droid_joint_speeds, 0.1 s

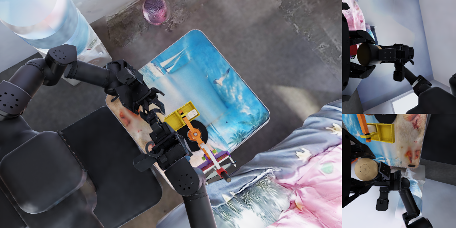R joints -64 -60 82 -126 33 -21 37, 347 -22 333, 18 69 -70, -13 72 68, 52. L joints -35 30 -85 -68 68 -62 -61, 350 -18 324, -15 -90 41, -97 5 -23, 53. Camera 313 -153 1497, 7 9 -99, 78 -62 0

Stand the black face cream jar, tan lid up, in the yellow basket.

[0.00, 0.00, 0.00, 0.00, 0.00, 0.00, 0.00, 0.89, 0.00, 0.00, 0.00, 0.00, 0.00, 0.00, 0.00, 0.83]
